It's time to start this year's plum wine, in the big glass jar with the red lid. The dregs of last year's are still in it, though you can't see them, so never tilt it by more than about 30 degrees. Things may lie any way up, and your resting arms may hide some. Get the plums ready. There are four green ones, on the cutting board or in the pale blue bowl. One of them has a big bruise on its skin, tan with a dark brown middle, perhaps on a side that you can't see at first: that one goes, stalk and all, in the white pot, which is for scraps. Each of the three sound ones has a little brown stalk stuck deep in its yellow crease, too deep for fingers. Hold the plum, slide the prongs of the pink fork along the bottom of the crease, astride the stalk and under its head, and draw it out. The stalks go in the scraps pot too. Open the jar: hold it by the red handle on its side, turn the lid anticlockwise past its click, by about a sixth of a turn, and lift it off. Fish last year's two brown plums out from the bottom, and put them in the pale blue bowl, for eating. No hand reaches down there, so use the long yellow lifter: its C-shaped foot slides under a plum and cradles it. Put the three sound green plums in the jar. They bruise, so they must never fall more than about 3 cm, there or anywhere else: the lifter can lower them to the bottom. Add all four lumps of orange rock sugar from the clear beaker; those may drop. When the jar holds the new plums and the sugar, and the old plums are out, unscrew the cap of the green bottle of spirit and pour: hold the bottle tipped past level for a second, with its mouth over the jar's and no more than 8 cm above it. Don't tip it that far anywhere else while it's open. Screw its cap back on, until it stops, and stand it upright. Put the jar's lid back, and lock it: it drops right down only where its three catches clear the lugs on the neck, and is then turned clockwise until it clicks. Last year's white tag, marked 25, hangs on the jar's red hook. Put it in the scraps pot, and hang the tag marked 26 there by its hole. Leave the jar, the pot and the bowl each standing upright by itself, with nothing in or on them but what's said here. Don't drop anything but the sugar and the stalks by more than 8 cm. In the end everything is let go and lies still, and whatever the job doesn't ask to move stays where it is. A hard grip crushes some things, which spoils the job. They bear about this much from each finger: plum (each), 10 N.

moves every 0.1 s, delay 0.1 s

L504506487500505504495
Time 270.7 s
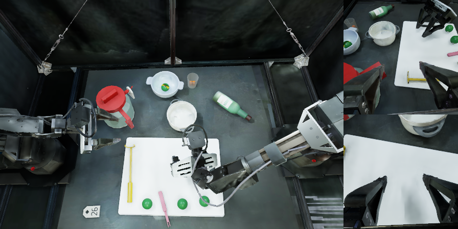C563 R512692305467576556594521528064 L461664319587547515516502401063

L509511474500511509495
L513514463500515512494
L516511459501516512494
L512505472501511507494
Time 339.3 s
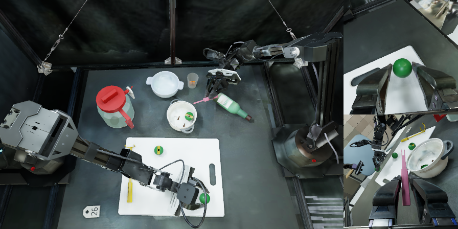C563 R534679355438512422447567553013 L532689268583550476464517408034

L495480531517501487500
L494481532517500488500
L494481533518498488500
L494481535518497489500
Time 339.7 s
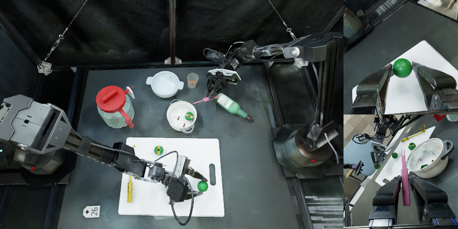C563 R534679355438512422447567553013 L530684277589542484465544417034

L494482535518497490500
L493484536518496491500
L493484538519495491500
L492486538519495492500
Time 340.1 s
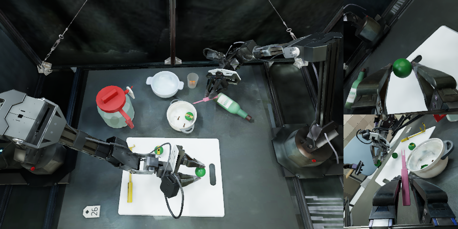C563 R534679355438512422447567553013 L528679288594534496472567431034

L492486537519494493500
L492487537520493494500
L492487537520493495500
L491488536519492496500
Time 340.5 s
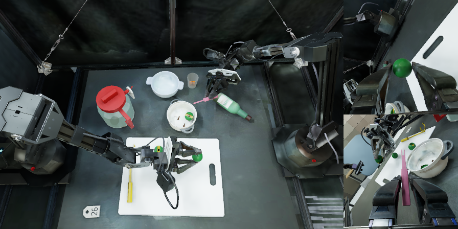C563 R534679355438512422447567553013 L526676300596527509481585451034

L492488536519492497500
L492489535519492498500
L492490535519491498500
L491491534519491499500
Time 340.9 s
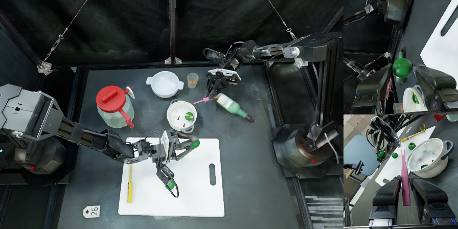C563 R534679355438512422447567553013 L524673311595520523486596475034

L491494532520491500500
L491496532520491501500
L491499531519490503500
L491502530519490504500
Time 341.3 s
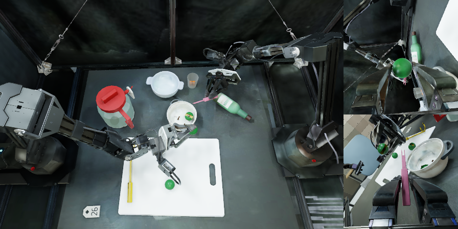C563 R534679355438512422447567553013 L522669321592512536487599500034

L492503528518490505500
L493502527519490505500
L494502525518490505500
L496501523518490505500
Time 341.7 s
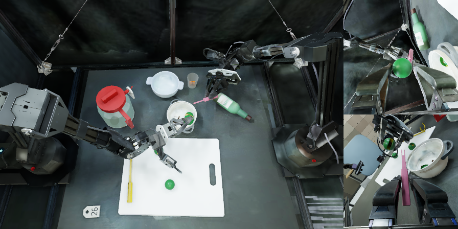C563 R534679355438512422447567553013 L519670330587508549478595523034

L496501523518490505500
L496501521517490505500
L497501515511493504500
L498501512509494504500
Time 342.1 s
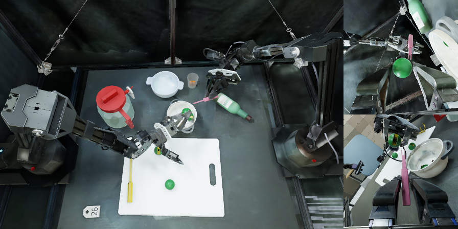C563 R534679355438512422447567553013 L518670337581502559468585541034

L498501511509494504500
L498502512510493504500
L498502510507495502500
L498501510507495503500
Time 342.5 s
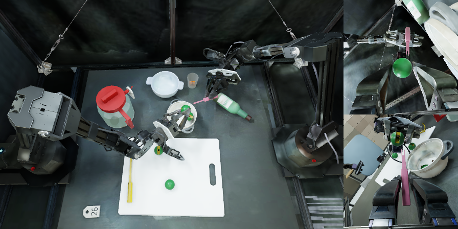C563 R534679355438512422447567553013 L517670341577499564460578549034

L498502510509494505500
L498502510511493506500
L499502508507495503500
L499502504502498501500
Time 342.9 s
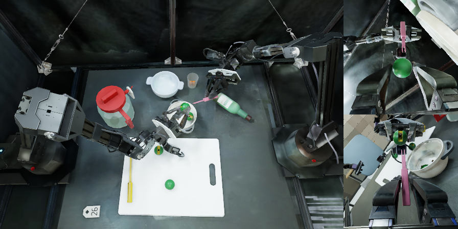C563 R534679355438512422447567553013 L517670343573496569452568555034

L499501503
L499502503
L499502503
L499502503
L500502502
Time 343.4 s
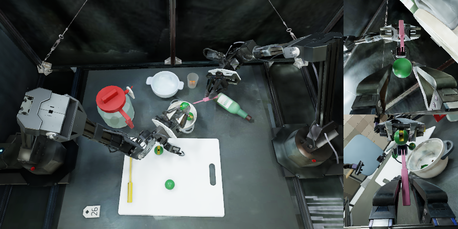C563 R534679355438512422447567553013 L516670344572496569451568555034

hold
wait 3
R497496500501499499490
R493492501503497497490
R491491501503497498490
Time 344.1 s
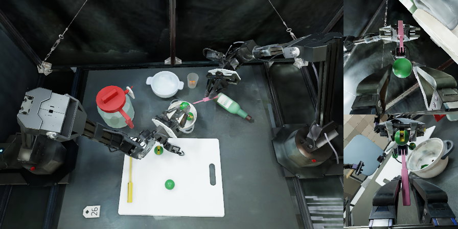C563 R534679355439513422448567552013 L516671344572496569451568555034

R491493500503498499490
R494496499
R497497501
R498497501
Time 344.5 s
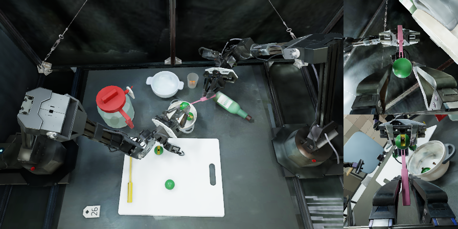C563 R532677355441516421448568552013 L516671344572496569451568555034

R498498502
R498498502
R498498502
R499498501
R499498501
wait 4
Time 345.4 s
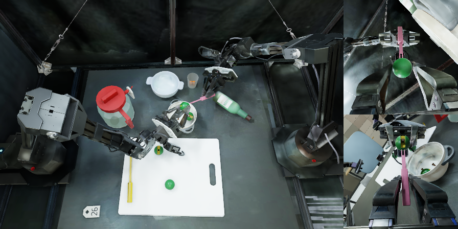C563 R531676355441516421448567553013 L516671344572496569451568555034

hold
R498500499
R496500498
R495499496
R495499496
R495498497
R495498497
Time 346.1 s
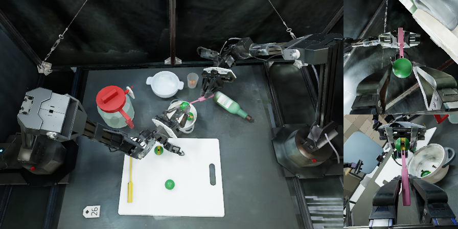C563 R530676354441516421448567553013 L516671344572496569451568555034

R495499497
R495498497
R495498497
R495498497
R495498497
R495499496
R496498496
R495498497
R496499497
R496499497
R496499497
R496499497
R496499497
R498500498
R501500499
hold
R501501500
R499500499
R497500497
R495499496
R494498496
R494498496
R495498495
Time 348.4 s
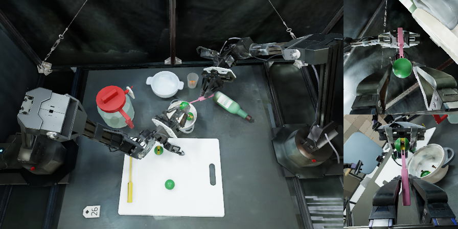C563 R529676355440517421448567553013 L516671345572496570451568554034

R494498495
R494498495 L501499498
R495499495
R495499495
R495499495 L501500498
R495499495 L501500498
R495499495 L501500498
R495499495 L501500498
R495499495 L501500498
R495499495 L501500498
R495499495 L501500498
R497499497 L501500498
R499500498 L501500498
R500500498 L501500498
R500500499 L501500498
R498500498 L501500498
R496499497 L501500498
R495498496 L501500498
R495499495
hold
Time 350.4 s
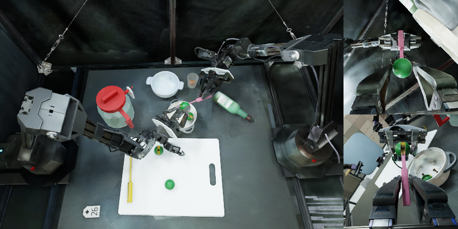C563 R527675353441516421447567553013 L517671344572496569451568555034

R504502502
R505503502
R505503503
R505503503
R506503503
R505503503
R504502502
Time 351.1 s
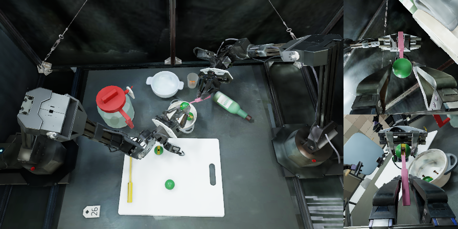C563 R526675352441516421447566553013 L517671344572496569451568555034

R504502502
R502501501
hold
hold
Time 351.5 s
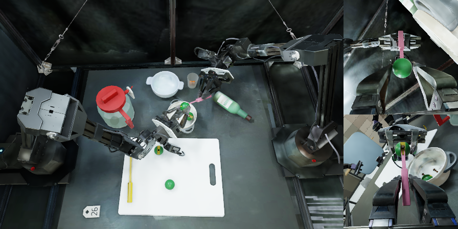C563 R527675353441517421448567553013 L517671344572496569451568555034

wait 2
R499500499
R498500498
R497499498
R496499498
R495498498
R494498497
R493497496
R491496496
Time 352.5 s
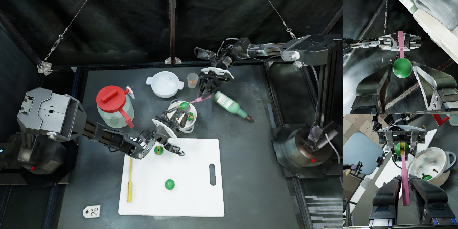C563 R527675353441516421448567553013 L517671344572496569451568555034

R489495495
R488495494
R488494494
R490494495
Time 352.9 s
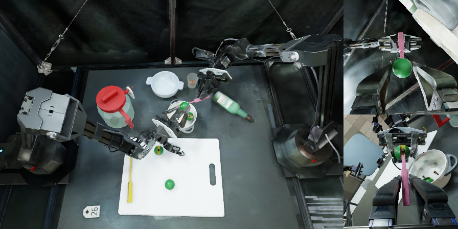C563 R525674352440516421449568553013 L516671344572496569451568555034

R493496496
R494494500
R494491504
R495489507
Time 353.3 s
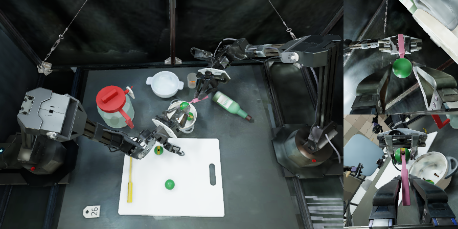C563 R524674352441516421449568553013 L516671344572496569451568555034

R497489509
R500492508
R502494509
R504496509
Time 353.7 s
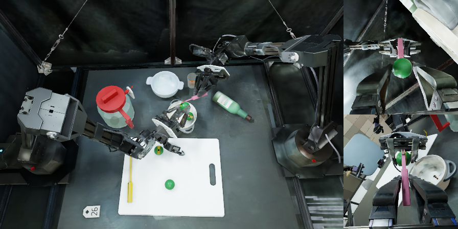C563 R523671353442517421448567552013 L516671344572496569451568555034

R504497509
R502498506
R500498504
R499498503
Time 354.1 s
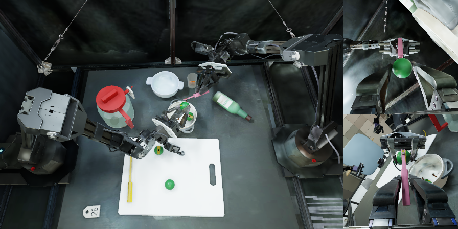C563 R525671355441517421448567553013 L516671344572496569451568555034

R499498502
R498499502
R498499502
R498499502
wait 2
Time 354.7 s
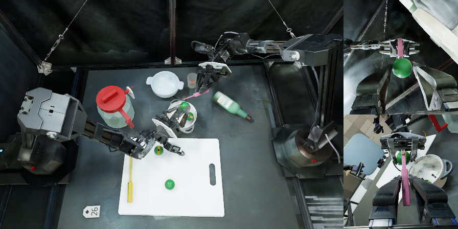C563 R524670356441517421448567553013 L516671344572496569451568555034

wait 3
L488499494499499499500
L476498489498499499500
R501497501506500495490 L476498482491499497500
R501494502512500491490 L481497480484499494500
R501491500517498489490 L489499483480498494500
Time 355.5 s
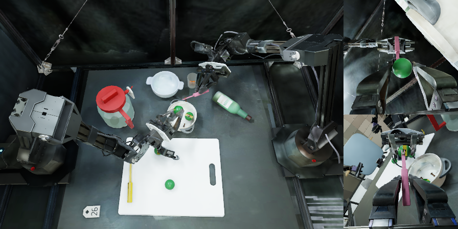C563 R524671356441521422451567555013 L510672340571500571451572549034

R500491499519497488490 L496502485478498494500
R499493496519496488490 L500503487478497494500
R499494496520496488490 L502503487478497494500
R498496496520497488490 L505502486478498493500
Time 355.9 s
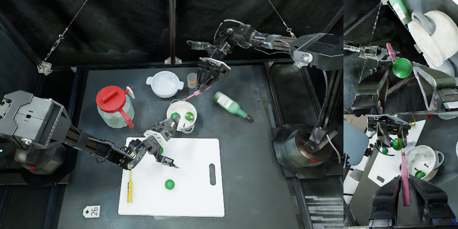C563 R525670358448545427459562567013 L508675335569513571455585528034

R498497496520497488490 L506500486477498492500
R497498494519496489490 L507499485477497492500
R497499495519496489490 L507499485477497492500
R497501494519497488490 L507499485477498492500
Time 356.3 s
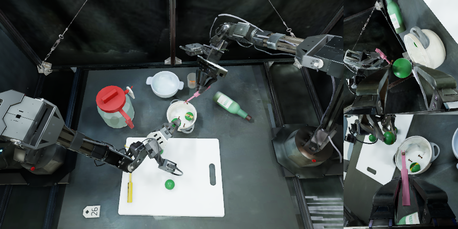C563 R526670357458567438466552578013 L509678330568527568461592502034

R496501495520497488490 L507499485477498492500
R495502494520496489490 L508499485478498492500
R495502493519496489490 L508499484478498492500
R494503493519496489490 L508499484478498492500
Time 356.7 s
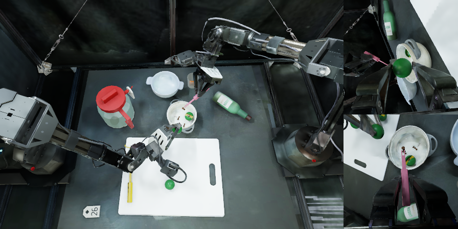C563 R525672355472584453471539587013 L510680326568539562469592476034

R494502494520496489490 L508498484477498492500
R494503494520496489490 L509498484477498492500
R493502493520496489490 L509498484477498492500
R492502493520497489490 L509498485478498492500
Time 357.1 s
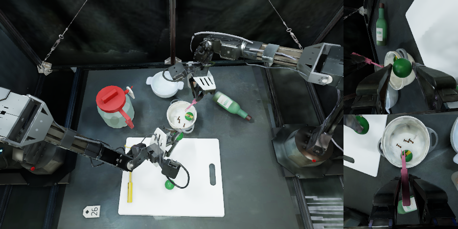C563 R524674353487595472473524593013 L511683320570549552477584451034

R492503492520496489490 L508498487478497493500
R492506492519496488490 L508498489478497493500
R492506493519496488490 L509497488478497492500
R494504496513497492490 L509497488478498492500
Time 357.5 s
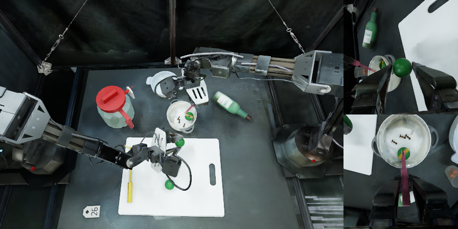C563 R523675350502600493473507596013 L513685315572556540486569429034

R495500499507497497490 L508498488479499493500
R498499503503499500490 L507499489479498493500
R498499504 L505501490479498494500
R498499502 L504502489480499494500
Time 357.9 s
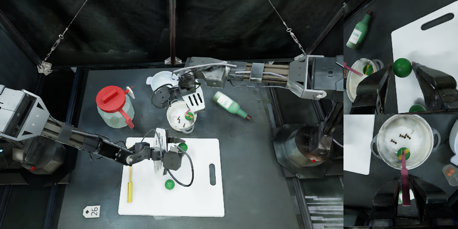C563 R521676349507600500470502596013 L515686310576558527495548412034

R498499503 L503503489481500495500
R499486502500501503490 L503503490483500495500
R501474500499503505490 L503503491484500495500
R503474497496507511490 L503506491484500496500
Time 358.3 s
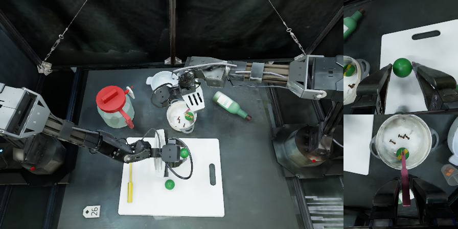C563 R521675349506600501471501596013 L516686305581557514501523403034

R504478496494510516490 L503510491485500496500
R507490495493512518490 L502516493488500497500
R509498493493513517490 L502520495491501498500
R510501492493514517490 L501523498496501499500
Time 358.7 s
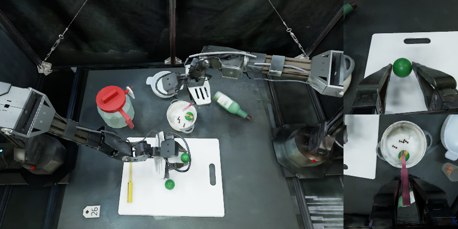C563 R522669348487599494482503598013 L517690302584554505504502400034

R511503491493514516490 L500524501
R511503491493515516490 L500517502
R512505490493516515490 L500509503
R513506490494517514490 L499504503501500500514
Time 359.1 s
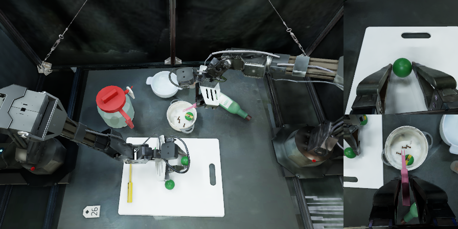C563 R525669345466594491498509600013 L518696301584554503503500400034

R514508489494517514490 L499503503501500500514
R515509489494517514490 L500502503500500500509
R515510489494518513490 L499503503
R517512489495518512490 L489495503
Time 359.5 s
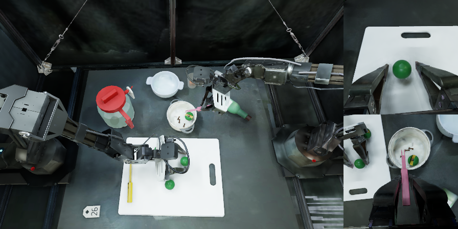C563 R529670342448585493515517597013 L518696301584554502503500400047

R518513488495518512490 L479485503
R519516487496519512490 L479469502498500501495
R520517486496519511490 L484458502497500503495
R514514488497512506490 L492468502498500502494
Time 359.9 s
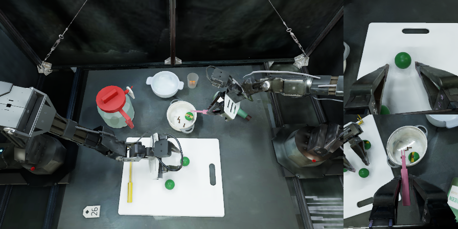C563 R534673339434575503534526590013 L511692302583556502503499400045

R514515489498509504490 L495470507497499504494
R516516489498510504490 L496466512496499507495
R518518487498512505490 L497456515496499508500
R514516490499508502490 L502465512497499504500
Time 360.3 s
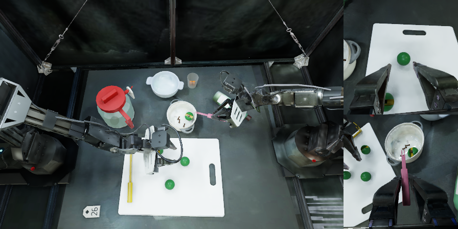C563 R538676336429569511544532584013 L508683304578563500504495400038

R516518489499508502490 L498467514498498504500
R519521488500509502490 L492467517498497506500
R523523485501511503490 L489460523498496508500
R518519488501508501490 L493468518499497505500
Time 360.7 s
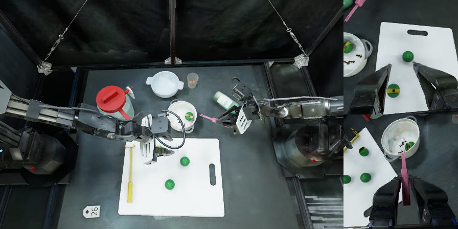C563 R543679333426564520551535578013 L504674309571570500508491401038

R519521489502507499490 L490472520499496505500
R523525490504508497490 L485474522499495507500
R526528486506508496490 L481471528499494509500
R521524490505505496490 L487476521500495506500
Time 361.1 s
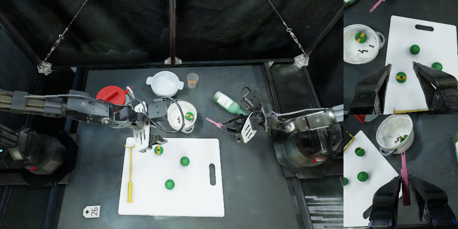C563 R548683329426561529558536573013 L498668317563578502514490401038

R520522493508504494490 L484479521500495506500
R520522496511504492490 L480481523499494508500
R521524492514503491490 L476479529499492509500
R517519496511501492490 L485482522499494506500
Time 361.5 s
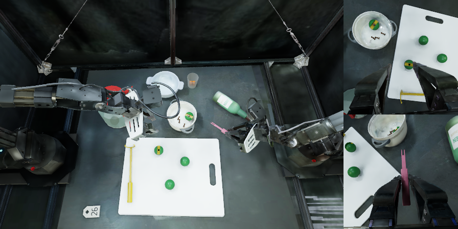C563 R552688325430560539564529571013 L489664324553585504522491403038

R515516500512501492490 L484484520499494506500
R515516502514502492490 L479485522499492508500
R514516499516501492490 L475484527499491509500
R510517498514500493490 L472485528499490510500
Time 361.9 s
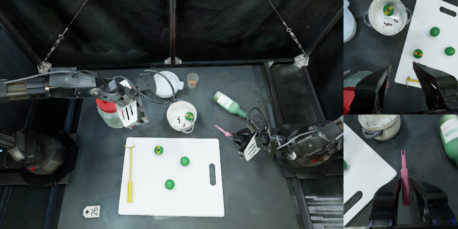C563 R556693324436559548568515572013 L480662332542590506532492406038

R507518500511500495490 L471486527498489510500
R506517501509500496490 L473487524498490509500
R504517501507499497490 L473488524498490510500
R503518501505498497490 L471489524497489511500
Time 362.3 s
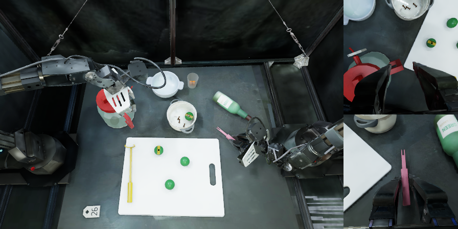C563 R558698324439556556569504572012 L469660340528596507544494411038

R503515502503498498490 L475490521498491509500
R504509502503498498490 L476491520497490509500
R504505503503498498490 L478493517497491509500
R504502503503498498490 L480494516497492509500
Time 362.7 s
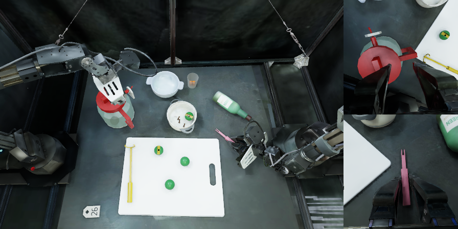C563 R558702324439556556569503572013 L458659346515599505555496417038

R504502502502499498490 L486495513498493507500
R505502503502499498521 L489495511498494505500
R504502503502499498521 L491496510498495504500
R505502503502499498516 L492496510498496504500
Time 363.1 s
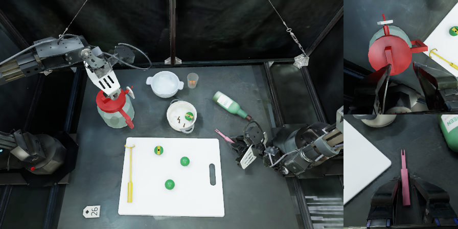C563 R558702324439556556569502573023 L452658349506600502562498421038

R505501503 L494496508499497503500
R504500502 L495496507499497503500
R503500501 L495497507499497503500
R502500501 L495496508499497503500
